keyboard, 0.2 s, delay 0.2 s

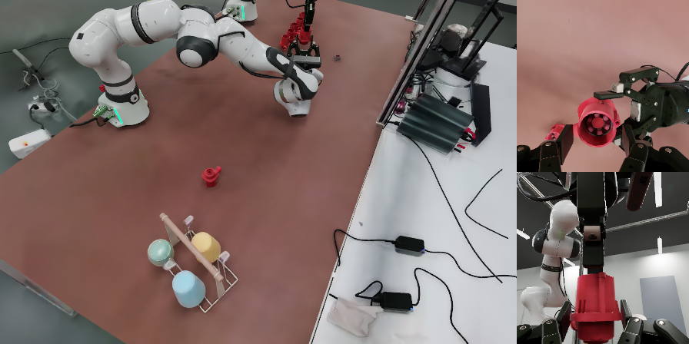R 236 599 1182, 6 -53 85, 100 -2 -9, 59. L 233 548 1182, 3 100 3, -7 4 -100, 54. Camera 859, 5 80 60, 100 -6 0

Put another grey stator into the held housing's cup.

R> x40 L> f7 s1 j1 z10
